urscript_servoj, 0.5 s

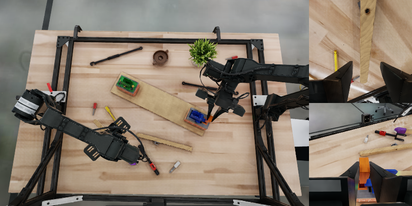R joints -24 84 45 -50 -60 -89, -45 -203 133, -79 36 -50, 42 91 0, 14. L joints -26 113 81 -78 -4 18, -113 213 68, 22 28 -93, -71 71 5, 41. Camera -170 12 913, 23 1 -97, 2 -100 0
servoj([-0.4151, 1.4748, 0.7863, -0.8740, -1.0450, -1.5499]) # right
rq_move(210) # right
servoj([-0.4571, 1.9690, 1.4090, -1.3594, -0.0649, 0.3223]) # left
rq_move(123) # left

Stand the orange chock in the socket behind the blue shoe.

servoj([-0.4164, 1.4847, 0.7449, -0.8083, -1.0448, -1.5333]) # right
rq_move(255) # right
rq_move(122) # left
